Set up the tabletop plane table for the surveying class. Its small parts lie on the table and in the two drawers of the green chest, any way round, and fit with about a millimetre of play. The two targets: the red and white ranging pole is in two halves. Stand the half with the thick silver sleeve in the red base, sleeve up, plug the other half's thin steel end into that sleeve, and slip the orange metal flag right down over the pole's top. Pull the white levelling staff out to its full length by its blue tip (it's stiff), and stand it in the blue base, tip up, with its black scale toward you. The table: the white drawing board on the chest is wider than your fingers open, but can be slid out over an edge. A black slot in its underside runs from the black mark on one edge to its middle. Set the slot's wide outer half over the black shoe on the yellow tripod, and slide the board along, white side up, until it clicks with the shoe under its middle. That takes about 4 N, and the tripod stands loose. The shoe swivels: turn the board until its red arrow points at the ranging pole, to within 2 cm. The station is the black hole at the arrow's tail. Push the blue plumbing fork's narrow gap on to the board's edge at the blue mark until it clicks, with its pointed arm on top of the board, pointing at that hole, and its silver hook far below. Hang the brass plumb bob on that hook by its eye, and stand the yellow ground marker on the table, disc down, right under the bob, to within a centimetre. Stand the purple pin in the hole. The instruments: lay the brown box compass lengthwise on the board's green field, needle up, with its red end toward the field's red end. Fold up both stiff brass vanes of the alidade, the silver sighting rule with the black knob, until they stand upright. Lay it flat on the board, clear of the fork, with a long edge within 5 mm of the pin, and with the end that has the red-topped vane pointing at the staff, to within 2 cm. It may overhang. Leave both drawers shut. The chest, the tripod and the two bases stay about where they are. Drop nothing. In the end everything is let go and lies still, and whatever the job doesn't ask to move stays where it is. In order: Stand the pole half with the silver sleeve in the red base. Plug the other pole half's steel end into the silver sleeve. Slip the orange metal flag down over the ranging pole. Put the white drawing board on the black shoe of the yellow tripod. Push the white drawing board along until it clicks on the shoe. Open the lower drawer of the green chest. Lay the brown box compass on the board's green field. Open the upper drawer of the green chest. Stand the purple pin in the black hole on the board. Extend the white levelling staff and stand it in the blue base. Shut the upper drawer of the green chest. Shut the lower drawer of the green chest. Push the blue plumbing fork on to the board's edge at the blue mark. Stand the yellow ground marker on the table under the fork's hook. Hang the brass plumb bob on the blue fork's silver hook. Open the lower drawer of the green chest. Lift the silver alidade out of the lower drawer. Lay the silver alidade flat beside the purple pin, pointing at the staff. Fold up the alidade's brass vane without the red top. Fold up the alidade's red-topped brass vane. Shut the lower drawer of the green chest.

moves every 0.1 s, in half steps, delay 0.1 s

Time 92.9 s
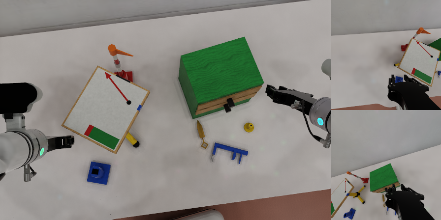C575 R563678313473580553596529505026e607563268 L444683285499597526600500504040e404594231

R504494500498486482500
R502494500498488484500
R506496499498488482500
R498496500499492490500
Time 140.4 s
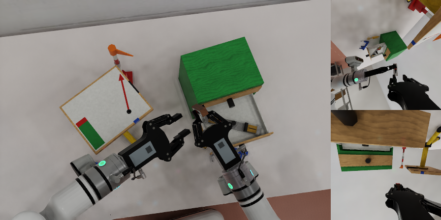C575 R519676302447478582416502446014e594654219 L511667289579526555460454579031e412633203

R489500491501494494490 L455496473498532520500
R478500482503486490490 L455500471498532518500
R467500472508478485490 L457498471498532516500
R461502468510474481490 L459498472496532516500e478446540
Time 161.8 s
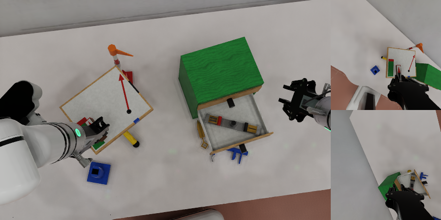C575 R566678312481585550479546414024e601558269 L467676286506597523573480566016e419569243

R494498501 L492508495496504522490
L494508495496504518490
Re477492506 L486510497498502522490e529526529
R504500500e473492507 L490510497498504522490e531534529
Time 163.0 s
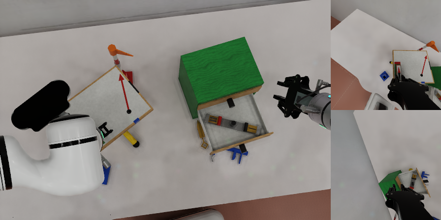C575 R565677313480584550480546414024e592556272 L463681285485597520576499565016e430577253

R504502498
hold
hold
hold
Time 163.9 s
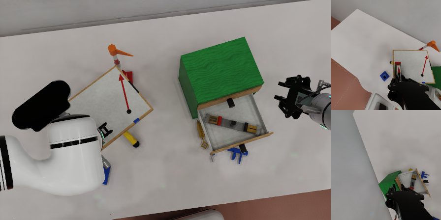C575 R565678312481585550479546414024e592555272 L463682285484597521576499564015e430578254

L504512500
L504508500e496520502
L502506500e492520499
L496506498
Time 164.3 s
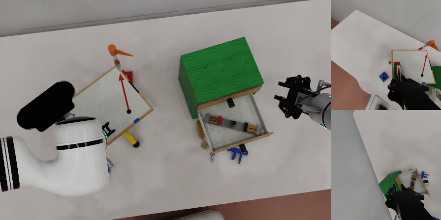C575 R565678312481585550479546414024e592555272 L464683285484596521577499564015e430580254

hold
hold
hold
R500500500500500500506 L502500500500500500514
R500500500500500500506 L502500500500500500511
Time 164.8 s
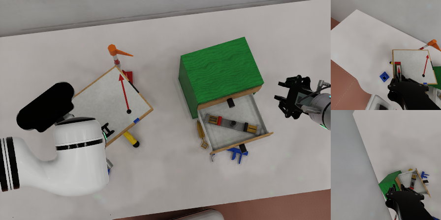C575 R565678312481585550479546414026e592555272 L464683285483596521577499564017e430581254

L500500500500500500508
hold
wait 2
R497500508500492504500 L502488498
R493502513501482508500 L505478494
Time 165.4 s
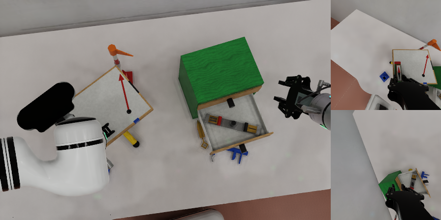C575 R564678312478585548482545413029e595556271 L464683285483596521577499564025e430581254

R496504520503474506500 L507466491
R500508516502470504500 L505458488
R505510513500468500500 L493458491498508498500
R513514507501466492500 L481462492494516497500
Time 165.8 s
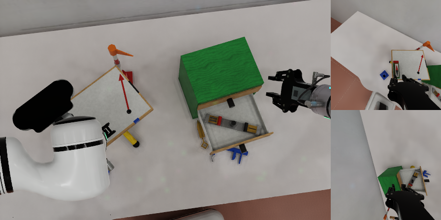C575 R560678316463582543500546411029e606561267 L465675283485597521579499561025e428576252

R516516502501466488500 L463468492490522497500
R514516499500468484500 L455472491488528495500
R523522494500470482500 L451474491491528493500
R515522493500468484500e533540489 L455476489493528493500
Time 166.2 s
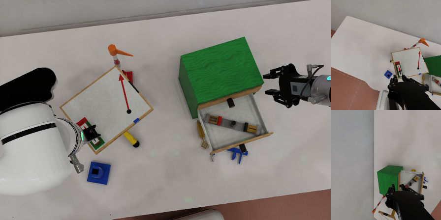C575 R559679317460585535529548417029e615567264 L457669282492598516591501541025e419572244

R513524489498472484500 L459480488494530495500
R505522488500472484500 L463482486496530496500
R495514493506468483500 L467486485498530498500
R492512495506468483500 L468490483500532498500
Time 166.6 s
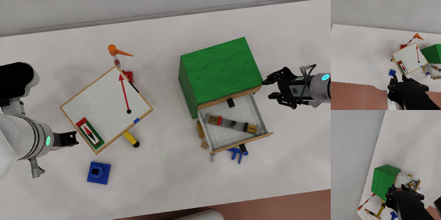C575 R560684315464589528552544427029e617571264 L450665279497599515598500517025e411570235

R488512495508466483500 L471494485504534500500
R490512495510466485500 L471498485508532501500
R489514491510464485500e493508513 L473502487510532503500
R489516489510466485500 L469506489512530505500
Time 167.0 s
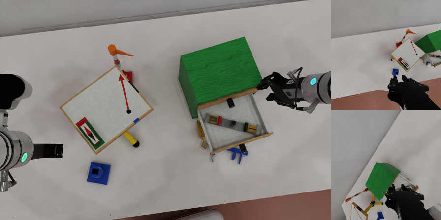C575 R559686314468592525573540445029e614572268 L445664276501598520600501491025e406569226

R485518486513466489500 L471512493513530507500
R481518486515464493500 L468516495515530510500
R479520486515464495500 L468520497515530510500
R479522486514466497500 L464524496517528512500
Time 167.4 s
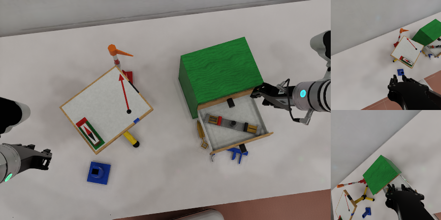C575 R555690312468591527587540470029e613574270 L439667276501595530594510467025e402568217

R478526480514464501500 L462528500519526514500
R476526479513464507500 L462530502519526514500
R478524484511470509500 L463530504517522514500
R483520490507476507500 L465528504513518513500
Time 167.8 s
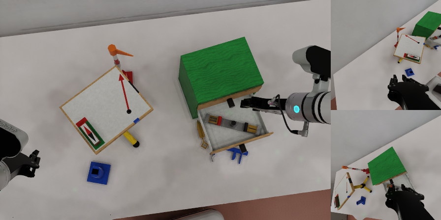C575 R551695308458587526590544497029e614579271 L431672278497590544585525453025e400570210

R485516492507480507500 L476524504511516509500
R483502504508488505500e495508506 L490516499506508505500
R488506497504488504500 L492516497504506504500
R490512495502486504500 L490514501506508505500
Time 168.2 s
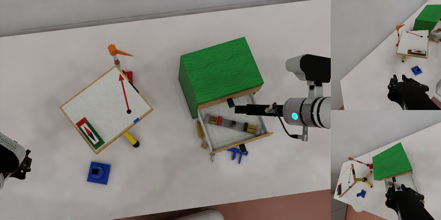C575 R549698305453585523588547507029e611581274 L426675279495587550579534449025e398573206

R478504502508480505500e484508514 L490514499506508503500
R480504500506482505500e495514508 L490512499504506502500
R496506498502490502500 L494510499
R496508500504490500500 L500506498
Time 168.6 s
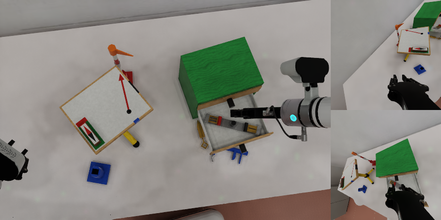C575 R546699305448583520585549519029e608582276 L424677280496585552576537447025e397575205

R490508499504488502500
R490510497504486504500
R494506499504492502500
hold
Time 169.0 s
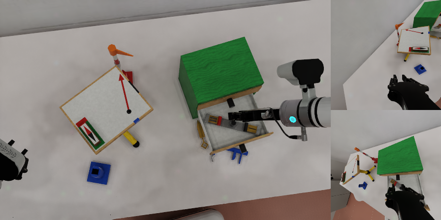C575 R544700304444581518582550527029e607583277 L424677280496585552576537447025e397575205

hold
hold
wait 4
R499500506
R497502512
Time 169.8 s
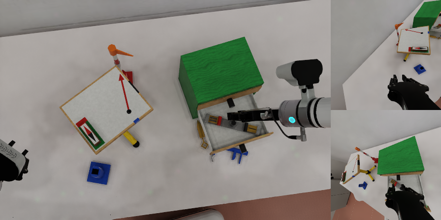C575 R544701304445581518582550527029e607584278 L425678279496585552576536446025e397575205

R494506517
R492508519
R493506511
R493504509
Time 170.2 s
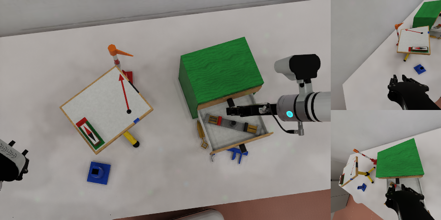C575 R543702308445581518582550527029e604585279 L425678279496585552576536446025e397575205

R493504511
R495504514
R493504507
R495506508
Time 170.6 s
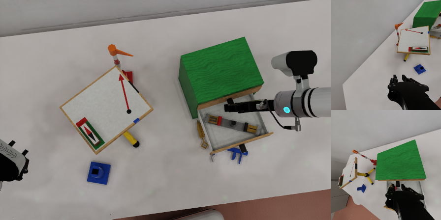C575 R543703310445581518582550527029e603586281 L425678279496585552576536446025e397575205

R495506510
R497502508
hold
hold
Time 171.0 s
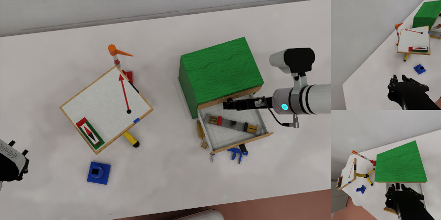C575 R542703312445581518582550527029e601586281 L425678279496585552576536446025e397575205

hold
hold
R498502500500500500470
R498500500500500500470
R500500500500500500483
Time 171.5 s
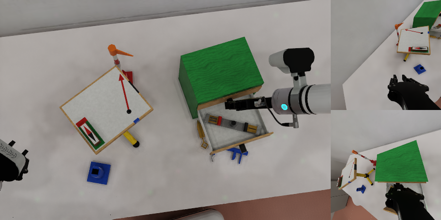C575 R542703311444581518582550527015e601586282 L425678279496585552576536446025e397575205

R502500500500500500486
R500500500500500500486
R500500500500500500486
R503500492
R506500484
R512500465
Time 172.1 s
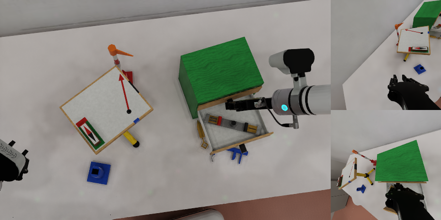C575 R542703310445581518582550527015e603586280 L425678279496585552576536446025e397575205

R517500451
R520502442
R522502438
R522502438
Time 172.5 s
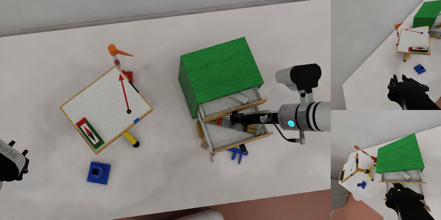C575 R545703300445581519582550528015e611587275 L425678279496585552576536446025e397575205

R520502444
R516502457
R514502463
R511502469
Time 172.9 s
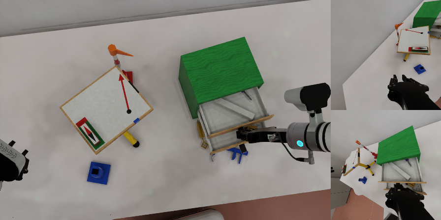C575 R548703291444581518582550528015e619589268 L425678279496585552576536446025e397575205

R509502473
R508502477
R508502479
R506502484
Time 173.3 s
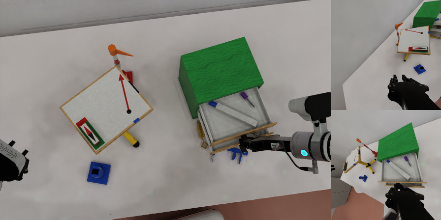C575 R550703287444581518582550528015e623590264 L425678279496585552576536446025e397575205

R505502486
R506502484
R506502483
R505502486
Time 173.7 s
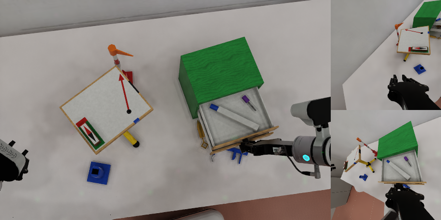C575 R550703285444581519582550527015e624591262 L425678279496585552576536446025e397575205

R503502492
R502500496
R502500496
R502502496
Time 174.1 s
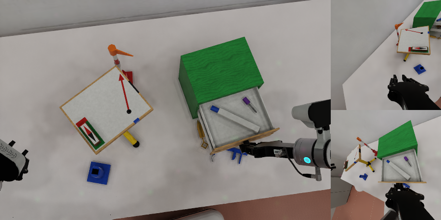C575 R551703285444581518582550527015e625591261 L425678279496585552576536446025e397575205

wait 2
R500500498500500500514
R500500498500500500514
R500500498500500500512
hold
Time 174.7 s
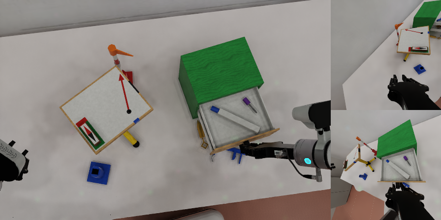C575 R551704284445581518582550527028e625591261 L425678279496585552576536446025e397575205

hold
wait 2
R503500490
R506500481
R514500463
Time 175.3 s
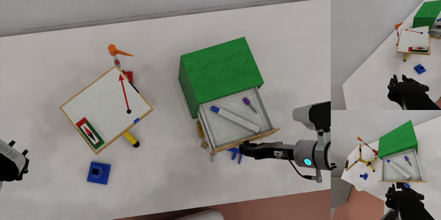C575 R551703283444581518582550528028e627591258 L425678279496585552576536446025e397575205

R516498457498500496500
R523488454497494486500
R525476454498488476500
R523470472499484470500
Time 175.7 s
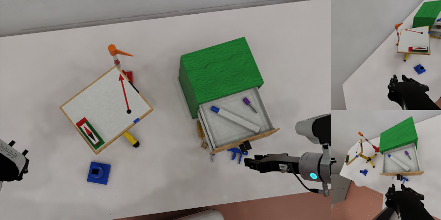C575 R554699275450585516584543532028e629589253 L425678279496585552576536446025e397575205

R522472482499482468500
R512472517501480470500
R504476537499480470500
R498482560499480472500
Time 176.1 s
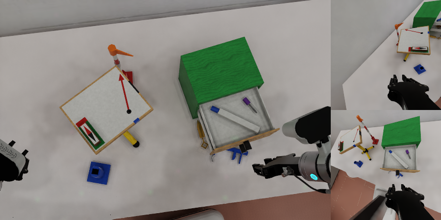C575 R558695275470595509588524542028e625584258 L425678279496585552576536446025e397575205

R492486574498480476500
R490490557500488484500
R487494553499490488500
R492502559496488483500
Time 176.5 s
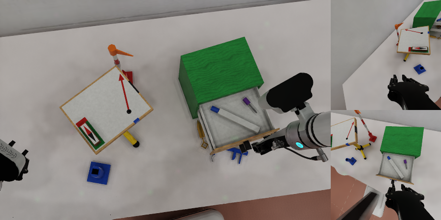C575 R557693287483598505585512552028e615582271 L425678279496585552576536446025e397575205

R489500569498490484500
R485502563497490488500
R488504557495492489500
R489506547495494491500
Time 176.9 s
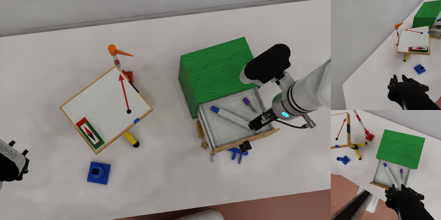C575 R556693301493600502581505558028e606585279 L425678279496585552576536446025e397575205

R490504537497496492500
R494504521
R494502517498498496500
R498504518
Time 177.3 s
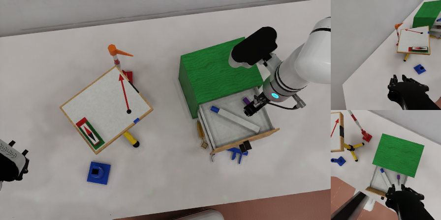C575 R555694307497600501580502560028e599587282 L425678279496585552576536446025e397575205

R496502520500498498500
R497502514498498498500
R497502514498498496500
R497502514
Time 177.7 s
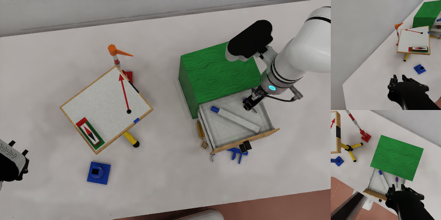C575 R554694311499600500579501561028e597589284 L425678279496585552576536446025e397575205

R497502514498498498500
R499502510
R498502504
hold
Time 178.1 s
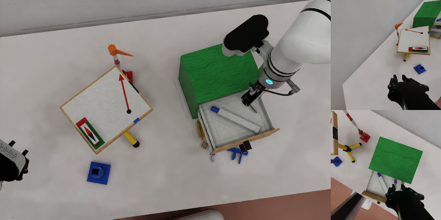C575 R554694313500600500579500562028e594590285 L425678279496585552576536446025e397576205

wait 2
R498510502500498500494
R498520502500498500494
R498528500500500500495
R500528500
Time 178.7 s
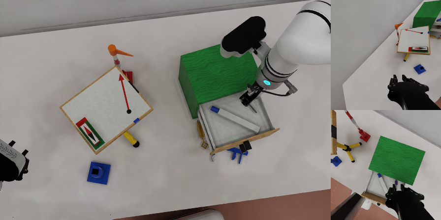C575 R553697313500600499578501562023e593591285 L425678279496585552576536446025e397576205

R500524500
R500516500
R500514500
R502514502
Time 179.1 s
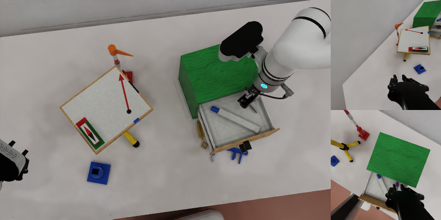C575 R553701313500600499578501562022e593594286 L425678279496585552576536446025e397576205

R502516502
R502512500
R500512500
R500512500
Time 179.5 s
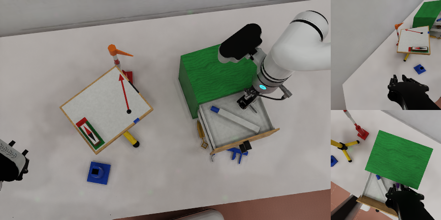C575 R553703313500600499578501562022e592595286 L425678279496585552576536446025e397576205

R500508500
R502504502
R502502502
hold
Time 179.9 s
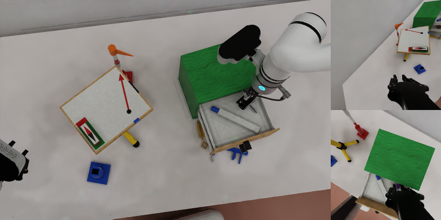C575 R553704313500600499578501562022e592596286 L425678279496585552576536446025e397576205

hold
R502502500502500500478
R502502500502500500478
R502500500500500500489
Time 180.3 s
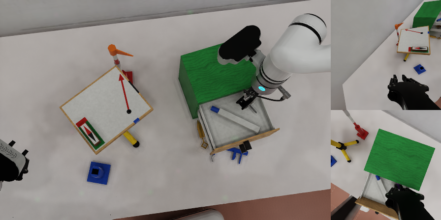C575 R553704313500600500578500562010e592596286 L425678279496585552576536446025e397576205

R500500500500500500490
R500500500500500500490
R500500500500500500490
R500488500
R500476500
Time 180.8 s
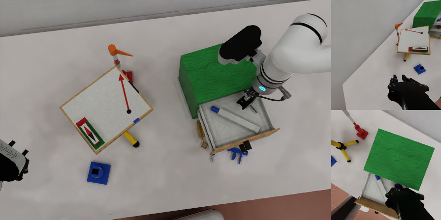C575 R554704313500600500578500562010e593595286 L425678279496585552576536446025e397576205

R498462502
R498452502
R486454499505496507490
R476460496509494515490
